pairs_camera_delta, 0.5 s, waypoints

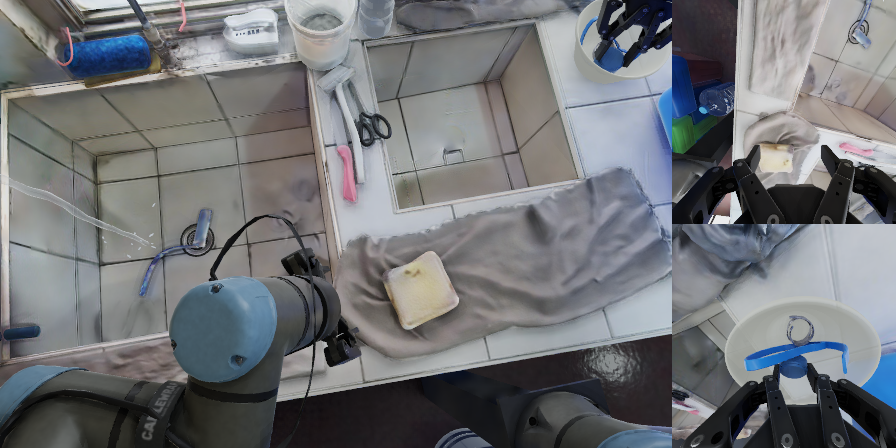R 480 -291 783, -15 56 81, 97 25 0, 44. L 2 108 634, 28 10 96, -43 -88 21, 88. Camera 1048, 0 -23 -97

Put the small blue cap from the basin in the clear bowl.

R: position x=-2 y=+2 z=+11 rotation rx=-0.1 ry=-0.1 rz=+0.0 grip=-41
